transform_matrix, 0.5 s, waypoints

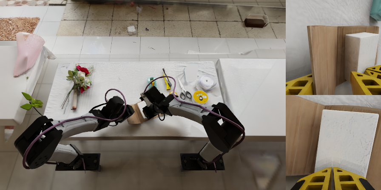R 250 -34 50, 19 39 -90, 56 -80 -23, 1. L 243 61 54, 41 -51 -76, 31 -70 64, 37. Camera -98 -8 911, 47 -1 -88, 0 -100 0
right matrix: 0.809 0.558 0.187 0.250 0.460 -0.798 0.389 -0.034 0.366 -0.229 -0.902 0.050; gripper: 0.001
left matrix: 0.858 0.305 0.413 0.243 0.496 -0.704 -0.508 0.061 0.136 0.641 -0.756 0.054; gripper: 0.037

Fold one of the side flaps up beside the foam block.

right matrix: 0.819 0.551 0.159 0.243 0.472 -0.805 0.359 -0.041 0.326 -0.219 -0.920 0.039
left matrix: 0.847 0.310 0.432 0.252 0.520 -0.653 -0.551 0.060 0.112 0.691 -0.714 0.073; gripper: 0.022
